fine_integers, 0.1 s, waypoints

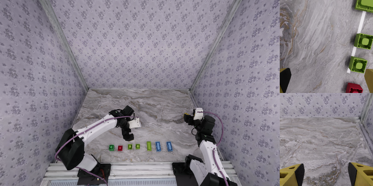R 313 -360 184, 93 3 -36, 3 -100 -1, 53. L 215 80 108, 4 -31 -95, -98 -21 3, 92. Camera -119 37 875, 68 -3 -73, -2 -100 3
31309,-35988,18384,-25700,-264,-17681,5320,21526,7984,10824,22548,-18230,3388,9237

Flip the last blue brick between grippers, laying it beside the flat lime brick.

31234,-35957,18352,-25681,-231,-17537,5348,21857,7633,11863,22239,-18303,3902,9300
